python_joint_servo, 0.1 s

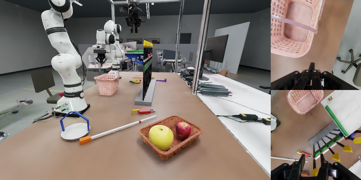R joints 6 -13 21 -92 7 82 -113, 395 -264 574, 3 4 -100, 63 78 5, 40. L joints -80 -5 -11 -128 -6 120 -9, -12 28 273, -8 6 -99, -97 -23 7, 0. Camera 556 -1301 454, -14 94 -32, 99 14 0
right.servo_j([0.098, -0.233, 0.369, -1.603, 0.127, 1.423, -1.965])
right.gripper.move(0.040)
left.servo_j([-1.390, -0.083, -0.198, -2.230, -0.110, 2.092, -0.156])
left.gripper.move(0.000)

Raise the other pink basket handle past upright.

left.servo_j([-1.431, -0.008, -0.262, -2.149, 0.065, 2.022, -0.488])
